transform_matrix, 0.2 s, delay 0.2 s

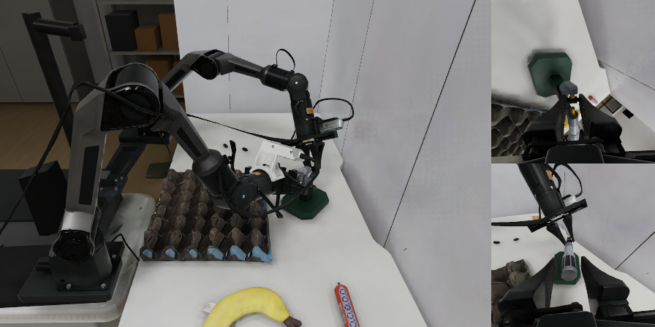R 418 -96 151, 65 69 -31, 75 -65 12, 42. L 494 -13 118, 17 -54 -82, 73 -49 47, 21. Camera 285 -711 598, 3 83 -56, 100 -3 0
right matrix: 0.121 0.749 0.651 0.418 0.309 -0.652 0.692 -0.096 0.943 0.118 -0.310 0.151; gripper: 0.042
left matrix: 0.659 0.732 0.174 0.494 0.685 -0.489 -0.540 -0.013 -0.310 0.474 -0.824 0.118; gripper: 0.021

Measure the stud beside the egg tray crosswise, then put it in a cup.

right matrix: 0.134 0.747 0.651 0.417 0.298 -0.657 0.692 -0.096 0.945 0.101 -0.311 0.149
left matrix: 0.659 0.732 0.174 0.494 0.686 -0.489 -0.539 -0.013 -0.309 0.475 -0.824 0.119; gripper: 0.010
